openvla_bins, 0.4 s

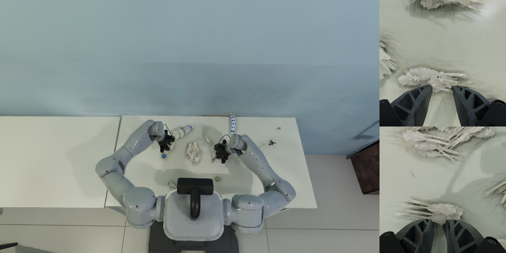R 173 184 1398, -41 38 83, 14 -87 47, 14. L -131 132 1424, 28 49 83, -13 87 -47, 25. Camera 1334, 1 -47 -88

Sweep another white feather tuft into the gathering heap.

116 126 129 129 126 129 46 144 130 127 128 128 128 82
